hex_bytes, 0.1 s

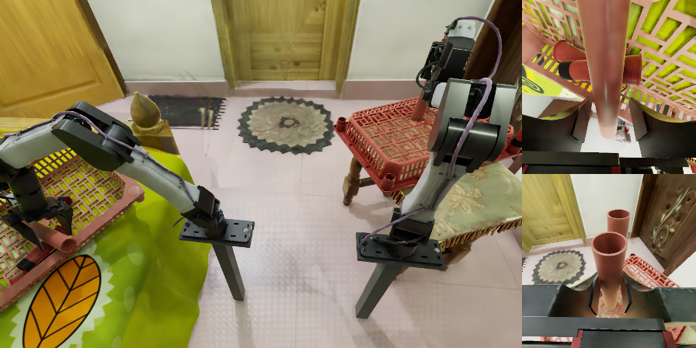R 500 435 813, 38 2 93, 93 1 -38, 33. L -593 624 383, -13 95 -28, 47 31 83, 66. Camera 720, -5 73 68, 100 7 0

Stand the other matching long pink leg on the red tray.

800800800800800800FFF7FD8048077FB7F87FC3B1
